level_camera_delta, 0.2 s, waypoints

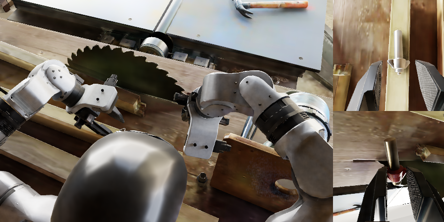R 50 532 380, -20 90 38, -97 -24 7, 19. L -105 575 384, 63 76 -14, -33 11 -94, 36. Camera 672, 0 80 60, 100 0 0

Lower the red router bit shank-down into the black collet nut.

R487450471532465514481 L541486485498489482501
